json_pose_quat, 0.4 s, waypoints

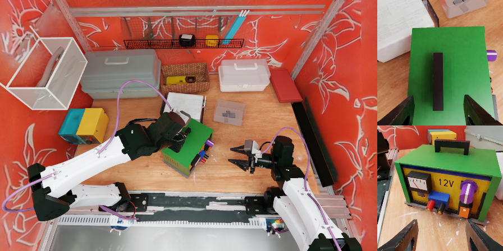R 165 -141 139, 25 94 -21, 97 -26 0, 45. L 214 64 220, 55 -34 -76, -54 -84 -2, 44. Camera -117 12 845, 51 3 -86, 2 -100 -2
{"right": {"position": [0.165, -0.141, 0.139], "rotation": [0.383, -0.618, -0.472, -0.499], "gripper": 0.045}, "left": {"position": [0.214, 0.064, 0.220], "rotation": [0.089, 0.900, -0.267, 0.333], "gripper": 0.044}}

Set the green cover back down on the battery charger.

{"done": true}
